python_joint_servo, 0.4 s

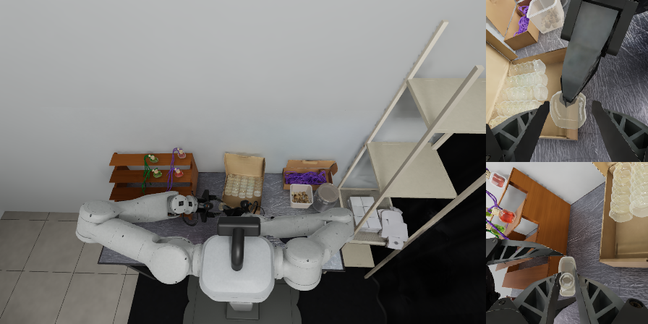R joints -36 -46 -13 -128 111 -29 -35, 320 94 142, 56 66 -49, 9 -64 -76, 15. L joints -30 -21 71 -123 -33 -7 -11, 320 107 141, 26 -70 -67, -92 2 -38, 51. Camera -170 -35 1308, 54 3 -84, 3 -100 -2
right.servo_j([-0.625, -0.810, -0.235, -2.236, 1.934, -0.501, -0.612])
right.gripper.move(0.015)
left.servo_j([-0.530, -0.362, 1.238, -2.153, -0.579, -0.115, -0.186])
left.gripper.move(0.051)

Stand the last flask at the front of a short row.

right.servo_j([-0.625, -0.807, -0.235, -2.237, 1.933, -0.501, -0.612])
right.gripper.move(0.003)
left.servo_j([-0.781, -0.113, 1.358, -2.181, -0.492, -0.081, -0.432])
left.gripper.move(0.052)
